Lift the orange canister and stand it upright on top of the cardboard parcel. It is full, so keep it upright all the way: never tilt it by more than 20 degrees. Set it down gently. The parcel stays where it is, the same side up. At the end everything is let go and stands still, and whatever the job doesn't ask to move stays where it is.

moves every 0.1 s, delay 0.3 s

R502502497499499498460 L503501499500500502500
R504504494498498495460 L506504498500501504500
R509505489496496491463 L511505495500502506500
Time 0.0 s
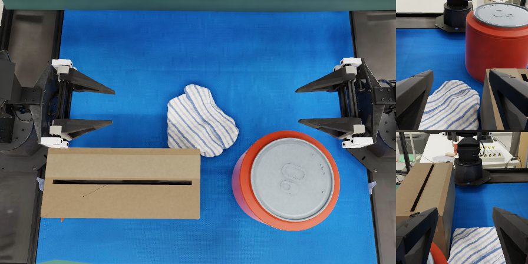C578 R548625290400501497497499600051 L462629290599510499499499400051

R512505486495495489482 L516502493500502508500
R517502482492495487500 L520503491500503510500
R521499480490495485500 L524503490500503511500
R525496479488495485500 L526505489499503512500
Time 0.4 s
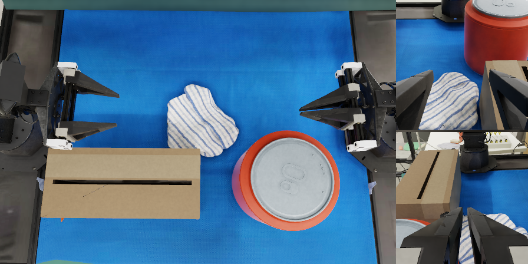C578 R550628288401510493493503600002 L464632289599517498498499400051

R526494479489496486500 L527504488499503512500
R527495481490496486500 L528504488499503512500
R527495482491496486500 L529504487500503512500
R527495483490497486500 L531503486500503512500
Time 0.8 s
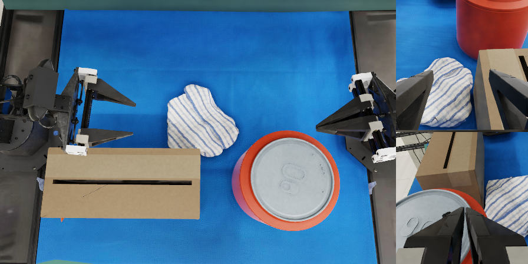C578 R558631281406528483489521597000 L472636286594532495495498400051

R527497483490496485500 L532503486500503512500
R526500484492496484500 L534503485500502511500
R525502486492498483500 L535503485500502511500
R524507484495498482500 L536505484501502511500
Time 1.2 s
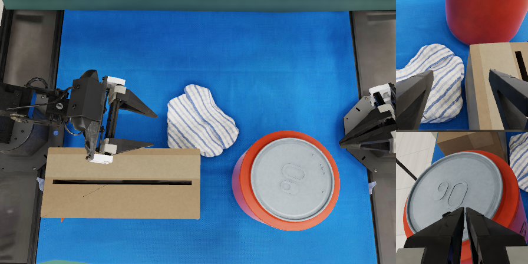C578 R570632273416546471490539591000 L483642281586551491492497400051

R522510483498498482500 L536505485501501511500
R517518483505500483500 L535507485502501511500
R514524482510502484500 L535508484502501510500
R507529482516503490500 L534510484502501510500
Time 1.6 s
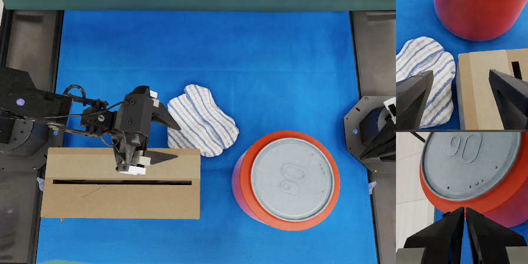C578 R579636267430562465499549587000 L494647276575565490491496401051

R501531484520504495500 L533510484502501509500
R498519491514503499500 L522502490501501505500
R495521495515502503500 L520502490501500504500
R492523497516502506500 L521504490501500505500
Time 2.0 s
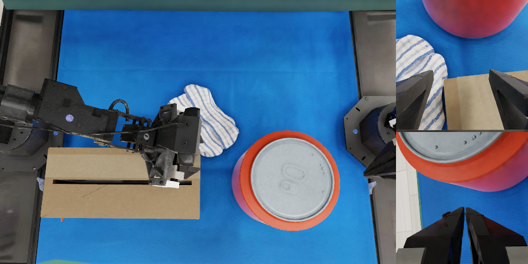C578 R583646261440577476510537592000 L504654271565576491490497401051

R494521496515500506500 L519502490501500504500
R494516498512499506500 L515500491501500503500
R492514500511499506500 L514499493501500502500
R493513500510499506500 L513498493501500501500
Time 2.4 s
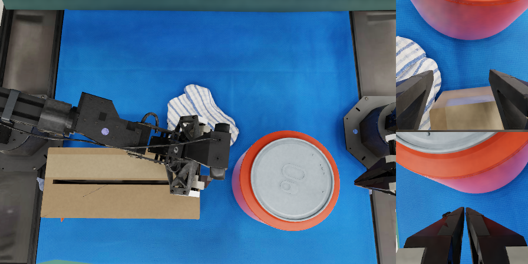C578 R582655258438578492512520597000 L511662267555583493489499401051

R494509500508499505500 L510495495501500500500
R495507500506499505500 L509492496500500499500
R495506501505499504500 L509491497500500499500
R496505501505499504500 L508491497
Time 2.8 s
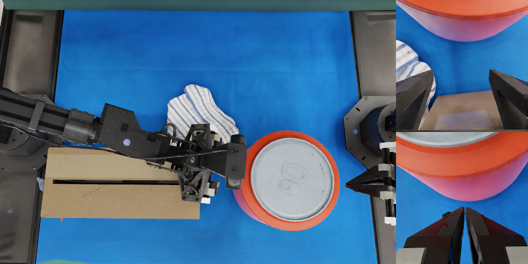C578 R581659257435576499511511599000 L514666265550586494489500401051

R496505502505499504500 L508490496500500499500
R496503501504499503500 L506489496
R496503501504499503500 L505490497
R496503502504499503500 L505491496500500499500
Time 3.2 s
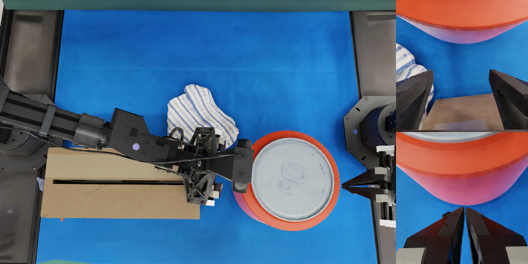C578 R580662257432574503510506599000 L516669265548588495489501401051

R497502502503499503500 L505490496
R498500502502500502500 L503489497
R498499501 L503486497500501497500
R498498502 L503485498500501497500
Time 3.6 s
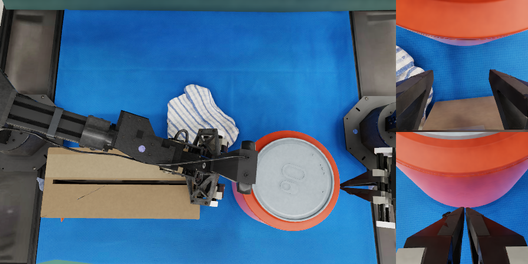C578 R580664257431572505509503600000 L517670264546589496490501401051

R498498501 L503484497499500496500
R498498501 L503485497499500496500
L503486498500500497500
L503486499499500497500
